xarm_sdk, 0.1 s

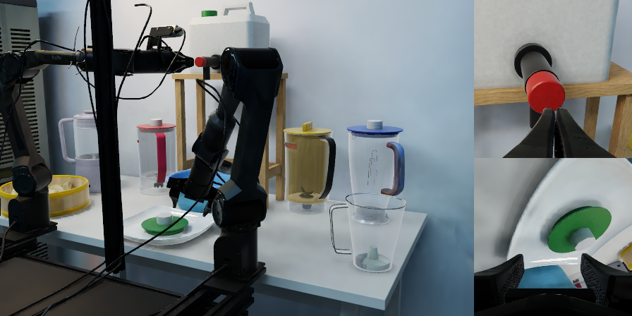R 161 -74 79, 40 52 -76, -47 82 32, 70. L 311 19 436, 97 -23 0, -23 -97 0, 0. Camera -817 -725 421, 87 46 -18, 47 -88 -1
right.set_servo_cartesian([161.1, -73.8, 78.7, 157.1, 34.9, -163.9])
right.set_gripper_position(597)
left.set_servo_cartesian([310.7, 18.6, 435.9, -22.8, -89.8, -170.2])
left.set_gripper_position(0)

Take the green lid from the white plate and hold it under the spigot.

right.set_servo_cartesian([158.2, -42.4, 83.5, 166.1, 41.1, -152.4])
right.set_gripper_position(621)
left.set_servo_cartesian([310.8, 18.7, 435.8, -27.6, -89.8, -165.4])
